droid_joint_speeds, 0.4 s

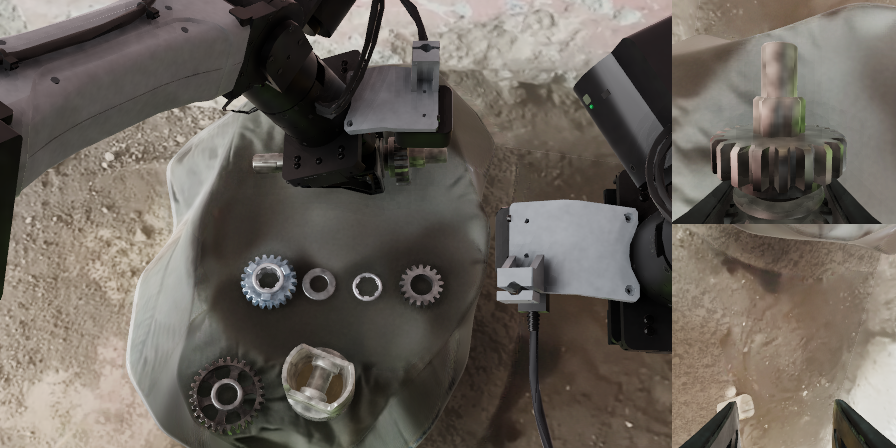R joints 32 77 65 -68 6 -59, 224 -192 149, 19 -1 -98, 98 0 19, 45. L joints -34 129 97 -41 23 52, 369 -20 25, -1 -46 -89, -100 -1 1, 39. Camera 25 -15 702, 39 3 -92, 4 -100 -2

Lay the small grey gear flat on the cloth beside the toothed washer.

[0.00, 0.00, 0.00, 0.00, 0.00, 0.00, 0.55, 0.00, 0.00, 0.00, 0.00, 0.00, -0.01, 1.00]
